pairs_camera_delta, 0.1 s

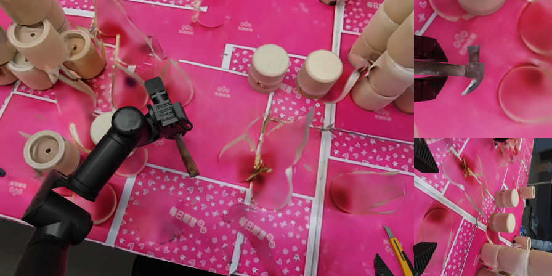R 448 257 745, -22 -57 79, 97 -24 10, 108. L -98 -16 1005, 0 29 96, 92 -37 11, 25. Camera 1021, 0 -31 -95

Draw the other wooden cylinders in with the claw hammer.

L: position x=+12 y=-13 z=-12 rotation rx=-5.3 ry=+0.8 rz=-3.9 grip=-25
